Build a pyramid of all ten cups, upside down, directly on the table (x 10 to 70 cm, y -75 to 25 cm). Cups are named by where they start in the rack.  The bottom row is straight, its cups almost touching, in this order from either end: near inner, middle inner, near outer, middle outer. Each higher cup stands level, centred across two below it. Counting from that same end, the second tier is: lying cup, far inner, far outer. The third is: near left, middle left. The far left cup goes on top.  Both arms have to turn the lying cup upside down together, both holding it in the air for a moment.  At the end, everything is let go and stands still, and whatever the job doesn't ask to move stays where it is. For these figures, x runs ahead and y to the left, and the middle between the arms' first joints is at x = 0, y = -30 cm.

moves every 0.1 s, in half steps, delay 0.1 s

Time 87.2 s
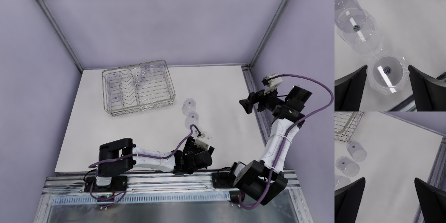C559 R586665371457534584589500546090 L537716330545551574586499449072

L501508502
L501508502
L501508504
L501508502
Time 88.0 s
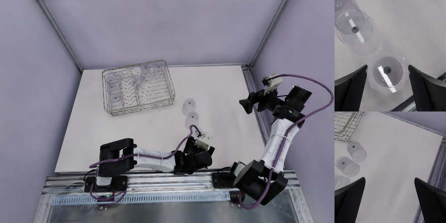C559 R586665371457534584589500546090 L538716330546550574586499448072

L496508499
L496506499
L496506499498502501518
L496506499498502501518
L497506497498502501517
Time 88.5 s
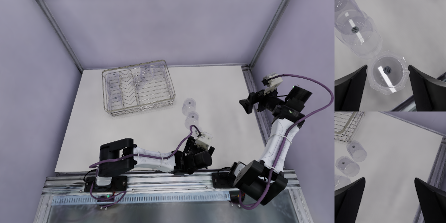C559 R586665371457534584589500546090 L537716330546550574585499448079

L501498502
L505486504
L505486506
L505486506
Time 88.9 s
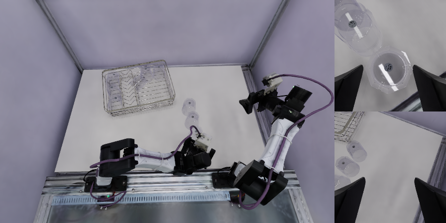C559 R586665371457534584589500546090 L537719330546552572585500447089

L503462503
L504440501
L497404511502498499500
L492368520502496499500
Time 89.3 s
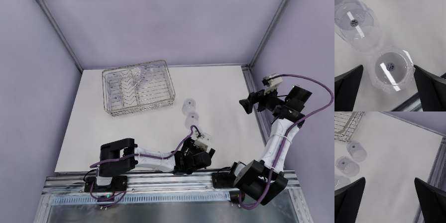C559 R586665371457534584589500546090 L536718330544554572585502447089

L473374542502494501500
L453402559501494509500
L433444568501494517500
L446476548501498519500
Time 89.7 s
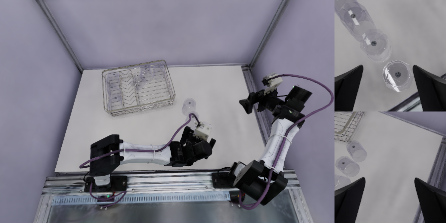C559 R586665371457534584589500546090 L533703337541553575587502451089

L451476544499500516500
L454466542500500515500
L446458555500498515500
L456456547501498511500
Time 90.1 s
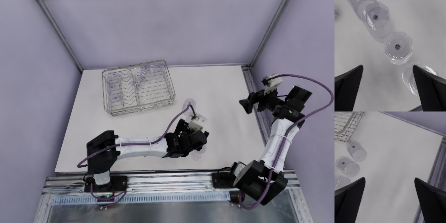C559 R586665371457534584589500546090 L522704347531559575588513454089

L458452548501498509500
L458452548503500511500
L451450558502500513500
L460452549504500507500
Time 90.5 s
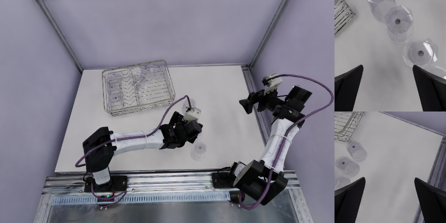C559 R586665371457534584589500546090 L514702355523562575587521456089

L460450549503500509500
L458452548503500509500
L450450560502498513500
L460454550504498507500
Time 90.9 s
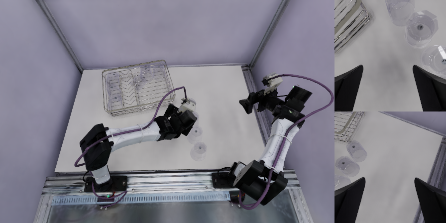C559 R586665371457534584589500546090 L507700364517563576587527458089

L460454550503500509500
L460458549503502511500
L451454558502500513500
L461456551503498509500
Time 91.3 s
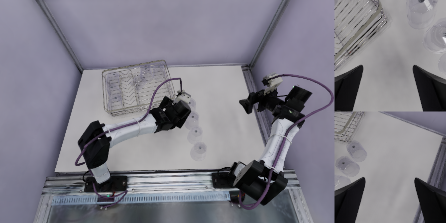C559 R586665371457534584589500546090 L499697372510564576586533460089

L460462550502498513500
L460468550502500515500
L452472563501500519500
L460480550500500515500
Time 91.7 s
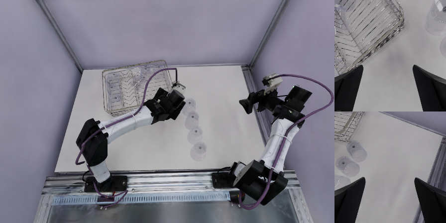C559 R586665371457534584589500546090 L491692381504564577585539463089

L460484550499500516500
L461484551499500518500
L454478563501498519500
L463480553502498515500
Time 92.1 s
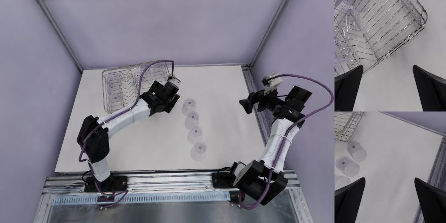C559 R586665371457534584589500546090 L484690390497564576582545465089

L457480552501498517500
L458478554501500519500
L451474566501498519500
L456478554502496515500
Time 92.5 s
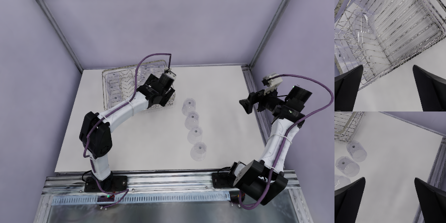C559 R586665371457534584589500546090 L477688398490564576579552467089

L455482553501496517500
L455484553501498519500
L449482566502496521500
L454484555501496517500
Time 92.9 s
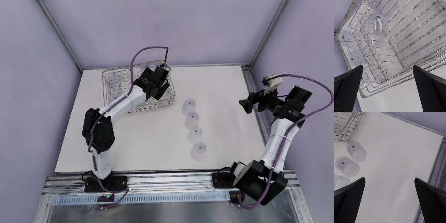C559 R586665371457534584589500546090 L469687407484564575576557468089

L453500552501496519500
L455514551502496520500
L452524561502496521500
L463516552505494516500
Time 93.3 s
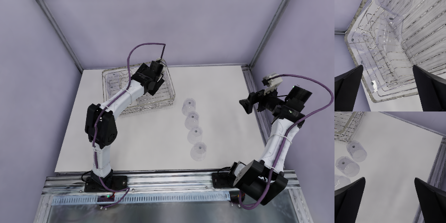C559 R586665371457534584589500546090 L462691414477564573571563467089

L473524548509496511500
L484526539512496508500
L491532537513498506500
L487548529508496507500
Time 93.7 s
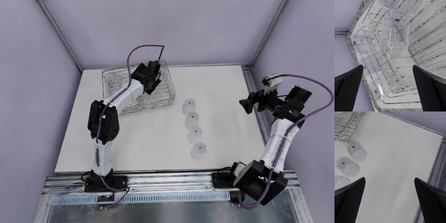C559 R586665371457534584589500546090 L458695419473562574568566469089

L487546523505496506500
L490536518505496504500
L493524517508496502500
L494520513508498502500
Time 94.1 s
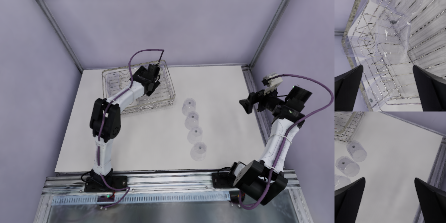C559 R586665371457534584589500546090 L456702421472562573567567469089

L495524511505498504500
L493526510505496504500
L495524511505496504500
L493524508505496504500
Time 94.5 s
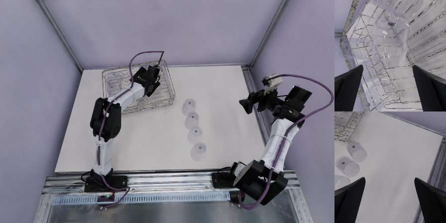C559 R586665371457534584589500546090 L456705422472561574567568470089

L493522508503496503500
L494514506
L494510506
L494504505
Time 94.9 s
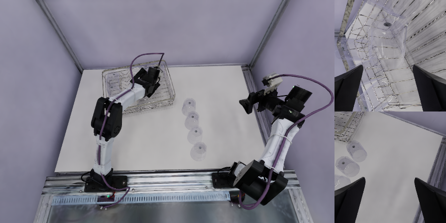C559 R586665371457534584589500546090 L456707423471561574566568469089

L496502505506496502500
L496502505506496502500
L497502503
L496504501
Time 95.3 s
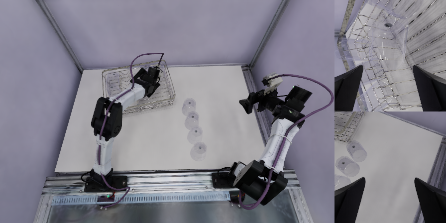C559 R586665371457534584589500546090 L455707423470560574567569471089

L498506499
L500504500
hold
hold
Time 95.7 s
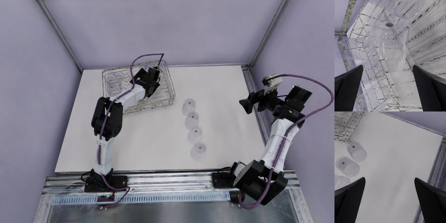C559 R586665371457534584589500546090 L455708423469559574566570472089

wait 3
L497508511
L491520524
L487528536500502500500
L483528541
L487514542
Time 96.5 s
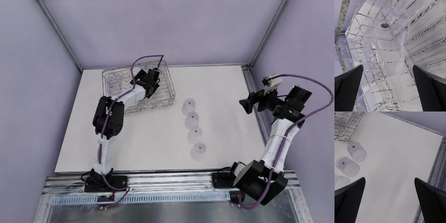C559 R586665371457534584589500546090 L453713425467560573565570472089

L499494539506506494500
L507496533504506493500
L507496531504506493500
L507498531504506493500
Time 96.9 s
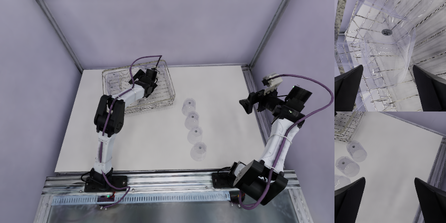C559 R586665371457534584589500546090 L451715429467559573565571472089

L503500530502506492500
L503500530502506494500
L506500529502506494500
L508496523502504494500
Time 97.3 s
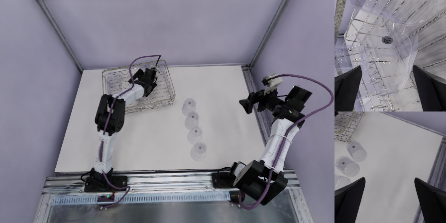C559 R586665371457534584589500546090 L450717431467559574565571472089

L509492517502504494500
L510490514502504494500
L509490511502504494500
L509490511502504494500
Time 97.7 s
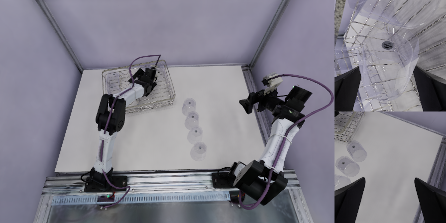C559 R586665371457534584589500546090 L450717432467559574565571472089

L507490511502504494500
L504492507
hold
hold
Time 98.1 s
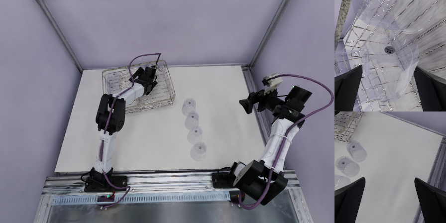C559 R586665371457534584589500546090 L451716433470559575567569472089

hold
hold
hold
R500500500500500500494 L499500498499500502460
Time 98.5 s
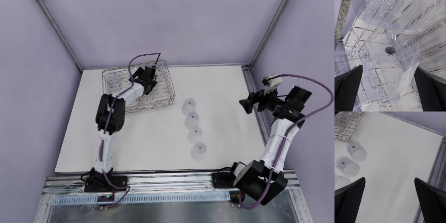C559 R586665371457534584589500546090 L451716434471559575567569472089

R500500500500500500494 L499500498499500502460
L499500498499500502460
L501502498500500500460
L501502498500500500460
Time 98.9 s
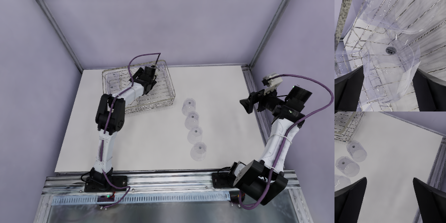C559 R586665371457534584589500546084 L451716434470559575566569472079

hold
L503498497500506500490
L506494495501514498490
L510486495503524497490
L512480493504532493490
L514472494505536491490
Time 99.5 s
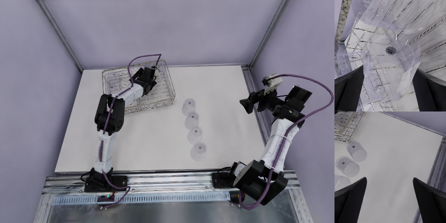C559 R586665371457534584589500546084 L451716433474559577564570469079

L517468493505540491490
L521464494505542489490
L523458494507542490490
L539446497507540490490
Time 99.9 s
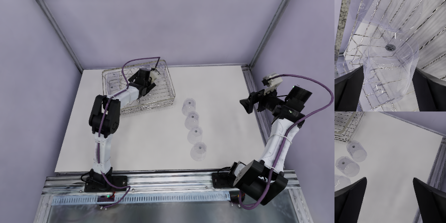C559 R586665371457534584589500546084 L452715432491560580560567457079

L552434499509538492490
L554406502511530493490
L546380501510522495490
L532372504512516493490
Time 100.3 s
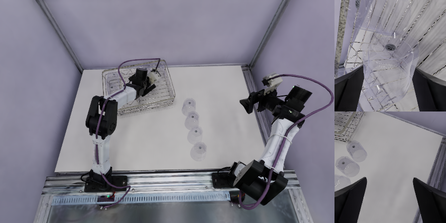C559 R586665371457534584589500546084 L455713431501562578555565448079

L537354497511514491490
L539352483510516488490
L538368478507516490490
R484500499500494500500 L552392459503522484490
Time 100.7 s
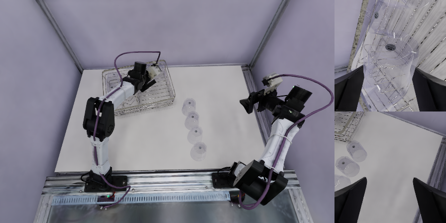C559 R586665371457534584589500546084 L457699431506562578555564446079

R469498499500488500500 L564414440496528480490
R465498498499486502500 L565434438494528479490
R440494497499474502500 L572440430492532477490
R423490493501466502500 L574446422489532474490
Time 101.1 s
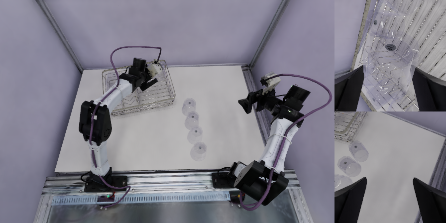C559 R584666371454534582587500549084 L463692424517565574552558437079

R420488495501464502500 L566456426489530476490
R414484495503460503500 L571460419487530473490
R412482494505458504500 L574462416485532473490
R418484494505462504500 L568466420487530475490
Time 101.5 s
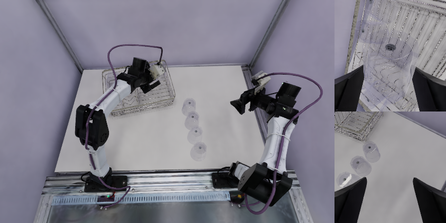C559 R572665370440534572577501563084 L470690415532568566548548427079

R414482493505460504500 L573462418485532473490
R412480492505458504500 L575458412485532473490
R420480495505460504500 L567462418485530473490
R414482493505458504500 L570460413485532473490
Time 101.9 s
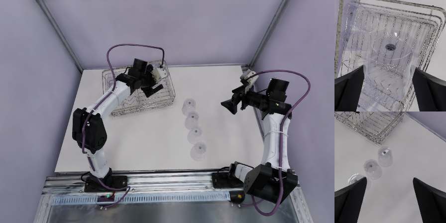C559 R559664370427532560564501577084 L478688406545570555542538418079

R413482490503458505500 L574460409483534472490
R419482490503462503500 L567464416485530474490
R416480489505460506500 L572464409483532472490
R414482488505458506500 L573462405482534471490
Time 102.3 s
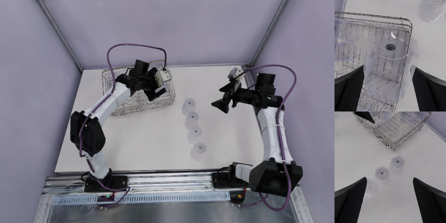C559 R547663370417532546549502587084 L486686397557570544534528410079

R422482489505462506500 L564464413483530472490
R417484491505460506500 L568468408482534471490
R416490489505458506500 L570472402482536471490
R422490489505462506500 L563476408483532474490
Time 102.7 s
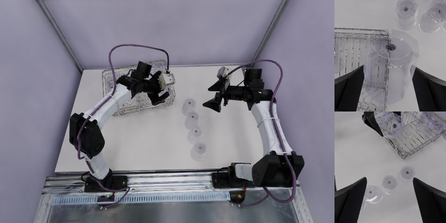C559 R535662369409530530532502595084 L494684388568567531525518405079

R424496489505462506500 L563478410483532474490
R435498488505466506500 L557478417485528474490
R438494490506468506500 L552478424485526474490
R445494489506470506500 L546478430489524476490
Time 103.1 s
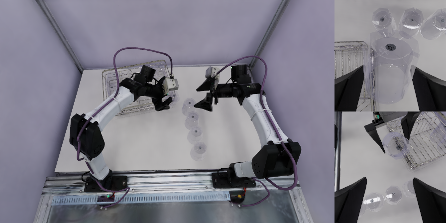C559 R525664369406529515516502599084 L500687378574565517516508402079

R459492490505478506500 L542470446492520477490
R467492490505482506500 L537468453496518478490
R470494489503484505500 L534466458498516479490
R471494491503484505500 L534470458498516480490
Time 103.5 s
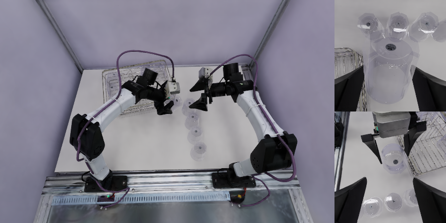C559 R520665368404528508509501600084 L503687374577562510511503401079

R471494493503482505500 L531470459498516480490
R471494493503484505500 L531470459498516480490
R471494491503484505500 L531472461498516480490
R475494486503484505500 L529472461497514482490
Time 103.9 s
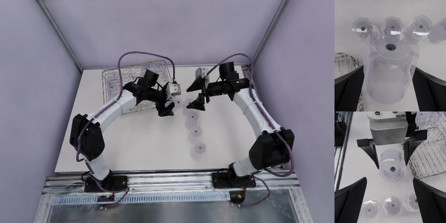C559 R518665369404528504505501600084 L505688372579561507508501400079

R480490490503488505500 L525470466499512483490
R486490492503490505500 L521468471500512485490
R490490491501492504500 L519468472500510485490
R490488491501492504500 L518468474502510486490
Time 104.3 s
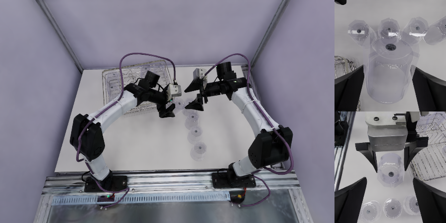C559 R516666368404528502502500600084 L506688370580560505506500400079

R490488491501492504500 L518468476502510486490
R490490491501492504500 L515470477502508488490
R493492489499494504500 L511476485500506492490
R494496492 L504490493
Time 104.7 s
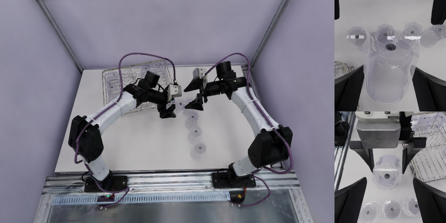C559 R515665368404527500500499600084 L508684367584555502502501400079

R497498495
L499508502
L499508504
L499508504
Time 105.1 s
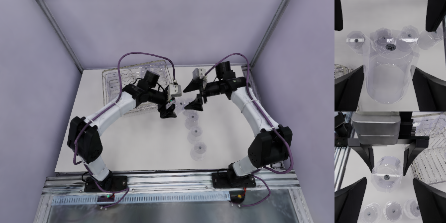C559 R515664367403526499498500600084 L508683367584554501502500400079

L499508504
L499508504
L499508504
L499508504
L499508504
L499508504
R495508496504502501500 L499506504
R487518494507504504500 L499506504
R480528492510506507500 L499504502
R480530492510508507500
R480518502515510507500
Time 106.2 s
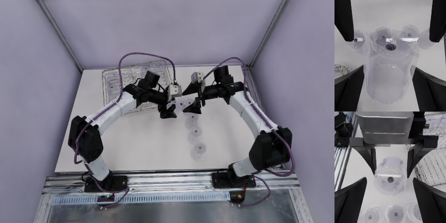C559 R512669364403524498498501600084 L508684367584554501502499400079

R484510512515510505500
R490506514513510504500
R493508515510510501500
R495510511508508500500
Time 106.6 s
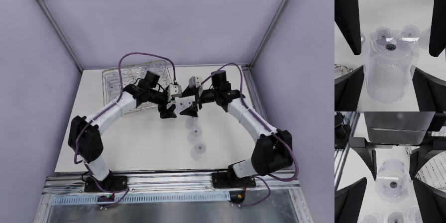C559 R510671364402521500499496600084 L508684367584555501502500400079

R493512508506508500500
R494518506504508499500
R494520506504508499500
R498514508504508499500
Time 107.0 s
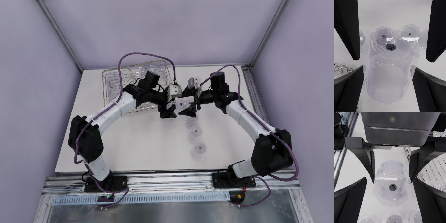C559 R508673364402520500499495600084 L508685367583555502502500400079

R501510509505508497500
R503506509503508497500
R504508507503508497500
R504508507503508497500
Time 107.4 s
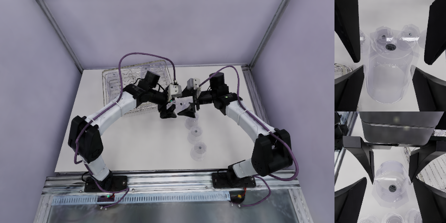C559 R508673365402520501500495600084 L508685367583555502502500400079

R504506507502506499500
R503506505502506499500
R502504501
R502500501
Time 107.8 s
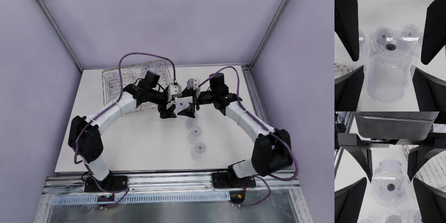C559 R508674366402521503502494600084 L508685367583555502502500400079

R500496500
R500496500
hold
hold
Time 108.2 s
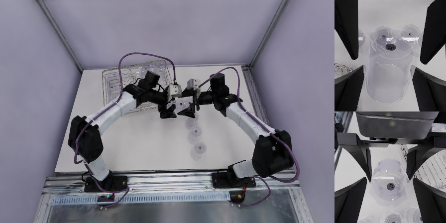C559 R508674366402521505503493600084 L508685367583555502502500400079

hold
R501500498498498499460
R501500498498498499460
R500500500498498499460
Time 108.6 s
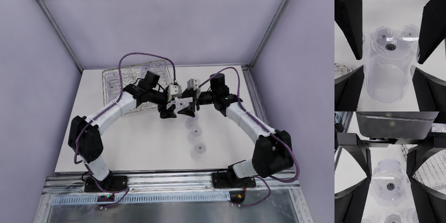C559 R508674366402521505503493600069 L508685367583555501502499400079

R499500498498498499460
R499500498498498499460
R499500498498498499460
R499500498498498493490 L499496502500500492490
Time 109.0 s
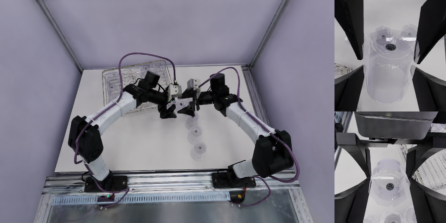C559 R508674366402521505503493600069 L508685367583555501502499400079

R496500499498498487490 L499496502500500485490
R492500500497500476490 L501496502500500473490
R487504500496500465490 L502498499499502462490
R487506502494500458490 L504498499497504455490
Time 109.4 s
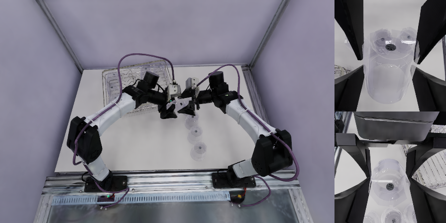C559 R507673365404529503502495600069 L508684366588548501503497400079

R489506503495502455490 L508496502498504451490
R493508502497502453490 L510496501499506449490
R494508498497502453490 L511496499499504449490
R494504500497500453490 L508492500499504449490
